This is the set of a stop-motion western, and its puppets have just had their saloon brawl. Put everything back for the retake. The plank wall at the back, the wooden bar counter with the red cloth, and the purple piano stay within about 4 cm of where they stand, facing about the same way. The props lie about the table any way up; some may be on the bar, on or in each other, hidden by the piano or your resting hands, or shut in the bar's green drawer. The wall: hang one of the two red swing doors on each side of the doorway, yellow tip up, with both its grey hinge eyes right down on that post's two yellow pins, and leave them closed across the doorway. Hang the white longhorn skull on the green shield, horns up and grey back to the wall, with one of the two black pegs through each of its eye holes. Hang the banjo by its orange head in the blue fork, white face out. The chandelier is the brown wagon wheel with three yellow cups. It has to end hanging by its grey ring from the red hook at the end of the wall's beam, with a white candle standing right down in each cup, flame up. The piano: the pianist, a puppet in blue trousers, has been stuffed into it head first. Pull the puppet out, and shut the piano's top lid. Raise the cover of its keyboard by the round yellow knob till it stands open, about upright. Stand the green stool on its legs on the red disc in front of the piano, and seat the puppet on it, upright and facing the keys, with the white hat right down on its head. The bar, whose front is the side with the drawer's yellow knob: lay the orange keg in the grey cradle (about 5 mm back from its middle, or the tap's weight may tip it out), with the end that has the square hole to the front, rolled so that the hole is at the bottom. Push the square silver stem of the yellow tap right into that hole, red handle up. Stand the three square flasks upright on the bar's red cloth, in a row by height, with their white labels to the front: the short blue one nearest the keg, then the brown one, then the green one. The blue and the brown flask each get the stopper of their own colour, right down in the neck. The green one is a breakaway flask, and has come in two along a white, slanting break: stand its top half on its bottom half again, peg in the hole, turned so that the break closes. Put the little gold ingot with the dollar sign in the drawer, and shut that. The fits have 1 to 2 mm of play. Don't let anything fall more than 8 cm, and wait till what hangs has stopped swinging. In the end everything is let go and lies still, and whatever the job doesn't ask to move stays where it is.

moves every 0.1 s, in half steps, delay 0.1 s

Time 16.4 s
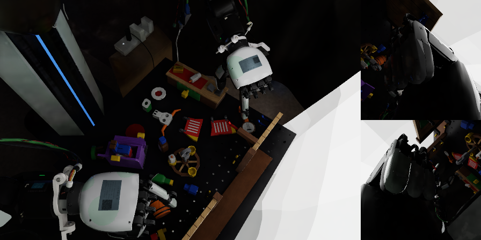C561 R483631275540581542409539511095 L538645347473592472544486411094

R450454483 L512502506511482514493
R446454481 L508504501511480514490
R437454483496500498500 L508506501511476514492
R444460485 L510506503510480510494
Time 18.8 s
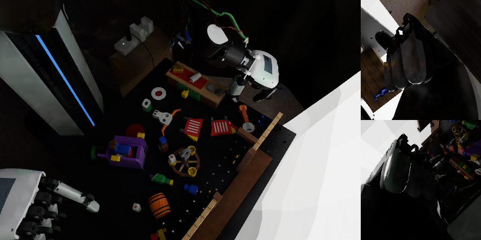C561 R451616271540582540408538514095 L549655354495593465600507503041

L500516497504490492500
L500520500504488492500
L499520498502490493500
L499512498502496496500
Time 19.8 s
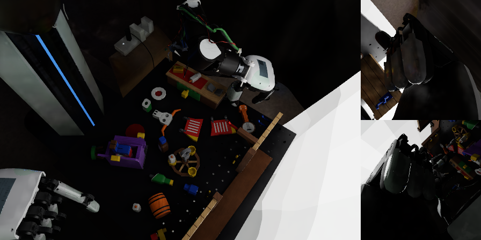C561 R451616271540582540408538514095 L550659353504594466599500512041

L492526493
L491522492
L492520493
L496512495
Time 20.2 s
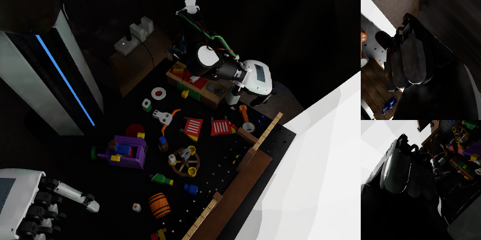C561 R451616271540582540408538514095 L549663353504594466599500512041

L499512496
L500514497
L499518496
L498512497
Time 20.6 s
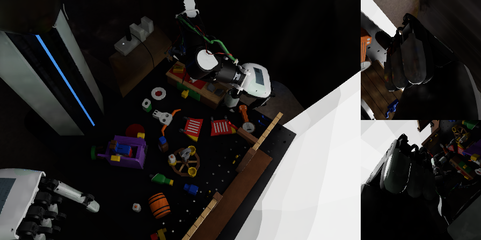C561 R451616271540582540408538514095 L549665352504594466599500512041

L498506497
hold
hold
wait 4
L499502498500500500461
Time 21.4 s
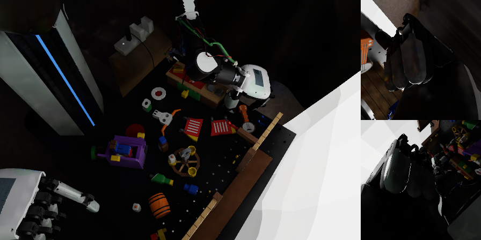C561 R451616271540582540408538514095 L549666352504594467599500512041

L500502500500500500461
L497500500500500500475
L500500500500500500482
L500500500500500500482
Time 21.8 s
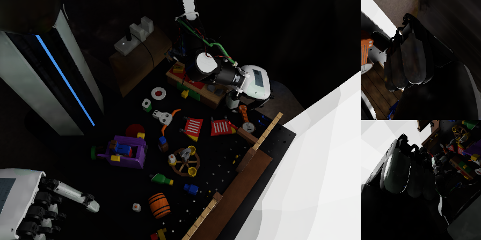C561 R451616271540582540408538514095 L549666352504594466599500512022

L500498500500500500482
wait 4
L500476503
L499454506
L502462503
L511476504
L509490508
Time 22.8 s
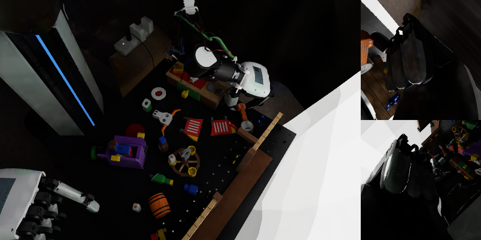C561 R451616271540582540408538514095 L547662351503594466599501511022

L506492505
L504494505
L506494505
L505496504
L506496505
L505494504
L505494504
L505494504
L505494504
L506496505
L506496505
L501456504488498501490
L496416505475500504490
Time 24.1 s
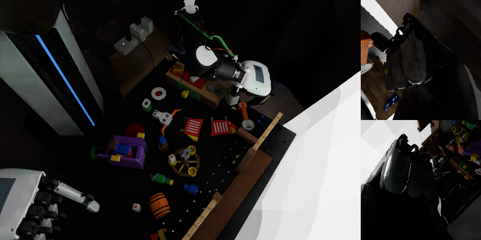C561 R451616271540582540408538514095 L547661352502594465599502511022

L488412514470494510490
L485432529472488519490
L477452535474486525490
L474460532474484525490
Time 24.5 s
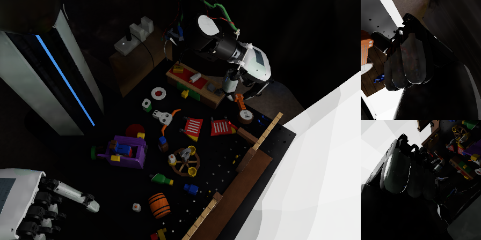C561 R451616271540582540408538514095 L541649352493586449598515512022

L473466528476484525490
L469472526478486527490
L467476523479486528490
L464478522481486527490
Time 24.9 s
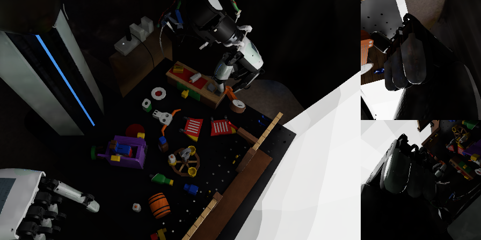C561 R451616271540582540408538514095 L532644356480573434590540517022

L464482519481484527490
L462484516482484529490
L462486513485486529490
L463486511486486531490
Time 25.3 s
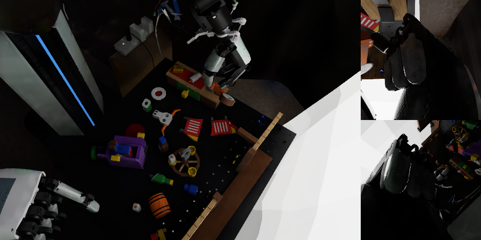C561 R451616271540582540408538514095 L524642357473561425579558518022

L462486506486486531490
L462488506486486531490
L462488503489486531490
L464490502490484533490
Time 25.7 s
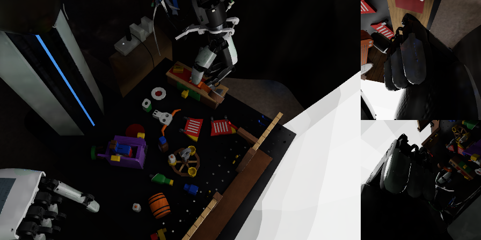C561 R451616271540582540408538514095 L514640357467545417561577518022

L466490498490484533490
L468490497491484532490
L471490495494486532490
L471492492494486532490
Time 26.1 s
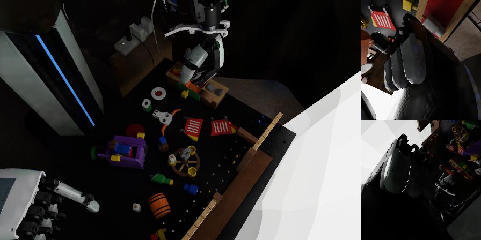C561 R451616271540582540408538514095 L505638355466531411539591516022

L476492488495484534490
L475492486495486534490
L481492484497484532490
L481492482497484532490
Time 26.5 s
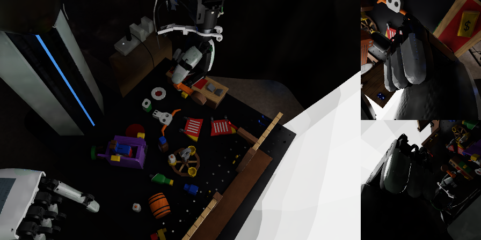C561 R451616271540582540408538514095 L499635352469519407514598515022

L483492480497486532490
L487492480497484532490
L492492479499482531490
L494492479499484531490
